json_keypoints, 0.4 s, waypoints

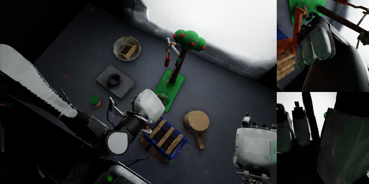R 408 -222 198, 42 22 -88, -84 -28 -47, 89, tips 30 129 74, 31 14 82, 22 75 8, 38 73 -4, 53 71 -16. L 330 83 109, -4 -15 -99, 98 -18 -1, 83, tips 22 -126 81, 23 -19 85, 19 -74 16, 36 -73 4, 52 -73 -8. Camera 186 16 740, 32 19 -93, 51 -86 0
{"right": {"points": [357.2, -248.1, 303.2, 453.5, -206.5, 223.4, 362.3, -237.5, 171.9], "thumb": [29.7, 129.1, 73.9], "index": [30.9, 13.9, 82.5], "middle": [21.8, 75.0, 8.3], "ring": [38.1, 72.7, -4.4], "little": [53.3, 70.7, -16.2]}, "left": {"points": [333.9, 101.1, 227.3, 380.3, 73.6, 108.3, 278.8, 92.1, 109.2], "thumb": [21.8, -126.4, 80.9], "index": [22.6, -18.7, 84.9], "middle": [19.0, -73.7, 16.0], "ring": [35.5, -73.4, 4.3], "little": [51.6, -73.2, -7.5]}}

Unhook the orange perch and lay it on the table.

{"right": {"points": [357.3, -248.1, 303.2, 456.0, -205.8, 224.7, 360.0, -238.4, 170.6], "thumb": [29.7, 128.9, 73.9], "index": [30.9, 14.2, 82.5]}, "left": {"points": [301.1, 259.0, 244.2, 350.4, 234.0, 129.2, 264.9, 222.5, 127.4], "thumb": [21.8, -126.5, 80.9]}}
